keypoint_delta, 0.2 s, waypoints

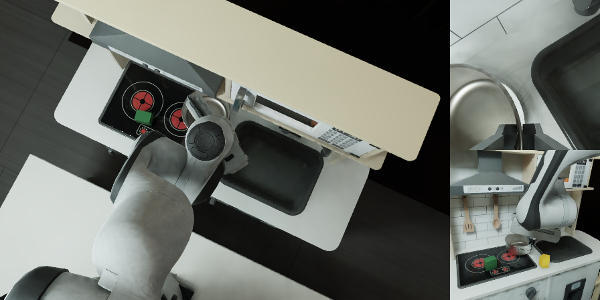R -11 1006 205, 7 96 26, 57 17 -80, 4. Camera 1055, 0 99 16, 100 0 0

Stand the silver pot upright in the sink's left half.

R529485487500500501497499509
